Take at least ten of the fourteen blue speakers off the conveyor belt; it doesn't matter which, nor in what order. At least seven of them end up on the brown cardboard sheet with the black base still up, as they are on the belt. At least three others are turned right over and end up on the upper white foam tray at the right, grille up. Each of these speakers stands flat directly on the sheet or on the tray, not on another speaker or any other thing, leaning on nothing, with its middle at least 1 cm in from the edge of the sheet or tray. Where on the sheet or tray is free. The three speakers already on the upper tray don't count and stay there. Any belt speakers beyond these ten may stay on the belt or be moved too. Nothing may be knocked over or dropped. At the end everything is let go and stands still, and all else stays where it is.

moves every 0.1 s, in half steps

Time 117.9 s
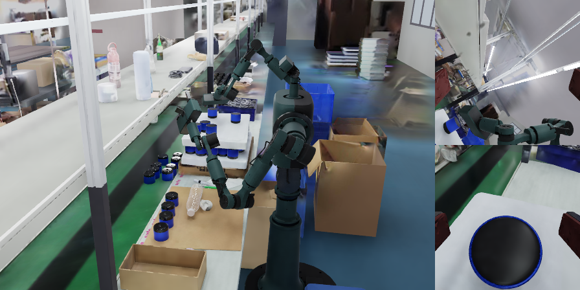C520 R494655853482553583598500522076e553561806 L460615726472452583547417469084e516692617

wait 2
L495508507496498503500e496496499
L479532521487492508500e492492503
L459564538474486516500e489488510
L442596550461480522500e486484514
L429620554451478525500e484480516
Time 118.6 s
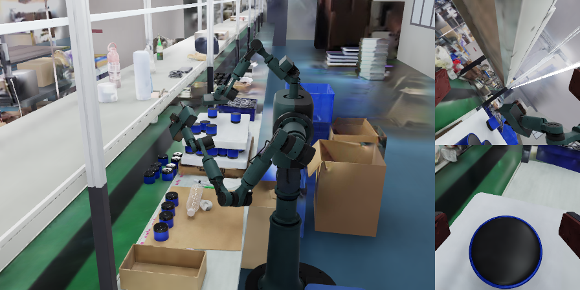C520 R494655853482553583598500522076e553561806 L449633735466470589560420496084e513689619

L418640548442478530500e483476521
L416654538434480533500e481472521
L416664524430482534500e481470521
L418666503430486534500e483472521
L425658486432492532500e483472521
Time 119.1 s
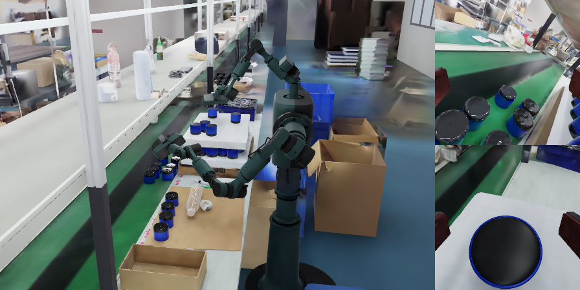C520 R494655853482553583598500522076e553561806 L427678741454516587577459549084e509682624

L434644473435496527500e485472520
L444622463441498524500e486474518
L458598461452500519500e490480514
L471570468463502513500e493484511
L483540480479500507500e495490507
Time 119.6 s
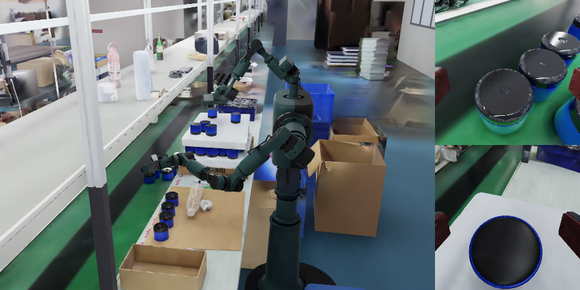C520 R494655853482553583598500522076e553561806 L415706732447545572580499559084e506677628

L493512495492500503500e498496502
hold
hold
hold
hold
